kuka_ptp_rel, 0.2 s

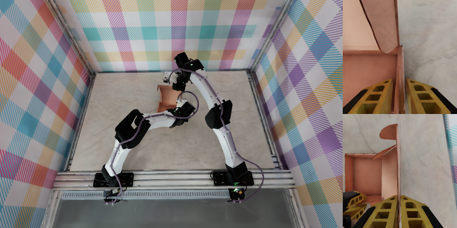R joints 28 143 154 -77 -12 -54, 479 -18 169, 24 37 -89, 97 -15 20, 1. L joints -51 125 84 -15 -28 -34, 384 -49 38, 67 -8 -74, -15 -99 -3, 18. Camera -162 0 963, 50 0 -86, -1 -100 -1

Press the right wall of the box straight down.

R: GRIP(0.0)
L: PTP_REL {A1 -0.04, A2 0.22, A3 -0.10, A4 0.28, A5 -0.12, A6 0.13}
L: GRIP(17.4)
